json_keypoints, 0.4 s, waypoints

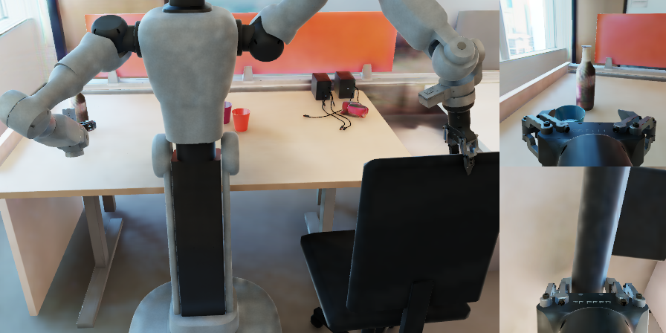R -376 -686 304, 3 -26 -96, 98 19 -2, 49. L 297 458 153, 94 23 -23, 24 -97 1, 102. Camera -1460 -90 919, 87 -5 -48, -6 -100 0
{"right": {"points": [-379.5, -654.3, 420.0, -409.6, -692.2, 304.8, -341.5, -678.9, 303.5]}, "left": {"points": [184.1, 430.4, 180.4, 312.1, 399.2, 152.8, 282.9, 517.3, 152.2]}}

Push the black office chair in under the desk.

{"right": {"points": [-319.1, -661.2, 419.4, -330.2, -693.8, 303.5, -299.8, -688.9, 303.3]}, "left": {"points": [184.1, 430.4, 180.3, 312.1, 399.1, 152.8, 282.9, 517.2, 152.1]}}
